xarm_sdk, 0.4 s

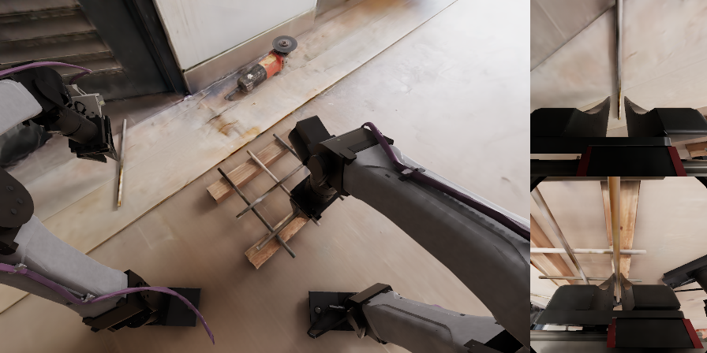R 210 -101 86, 6 -3 -100, -74 -67 -3, 10. L 355 419 69, 26 11 -96, 24 -97 -4, 27. Camera 68 -15 578, 43 0 -90, 3 -100 1
right.set_servo_cartesian([210.3, -101.4, 85.9, -178.3, -3.7, -47.9])
right.set_gripper_position(96)
left.set_servo_cartesian([355.0, 419.4, 68.7, -177.3, -15.9, 13.3])
left.set_gripper_position(268)

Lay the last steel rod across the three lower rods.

right.set_servo_cartesian([209.8, -104.1, 97.8, -176.0, -6.5, -48.4])
right.set_gripper_position(0)
left.set_servo_cartesian([352.8, 418.5, 66.6, -178.4, -16.0, 14.3])
left.set_gripper_position(258)
